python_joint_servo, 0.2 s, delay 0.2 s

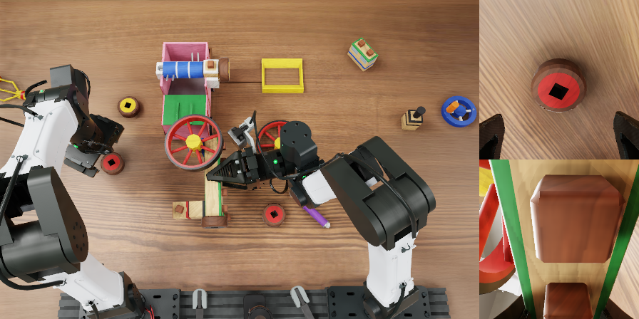R joints 31 119 39 69 -71 77, 245 77 120, -20 98 -7, 6 -6 -100, 31. L joints 11 105 71 -57 0 -51, 316 319 71, 0 1 -100, 89 -45 0, 76. Camera 20 23 905, 32 0 -95, -2 -100 -1
right.servo_j([0.545, 2.072, 0.682, 1.199, -1.238, 1.341])
right.gripper.move(0.031)
left.servo_j([0.197, 1.827, 1.242, -0.988, -0.008, -0.892])
left.gripper.move(0.076)

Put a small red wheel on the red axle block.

right.gripper.move(0.000)
left.servo_j([0.196, 1.858, 1.199, -0.920, -0.006, -0.892])
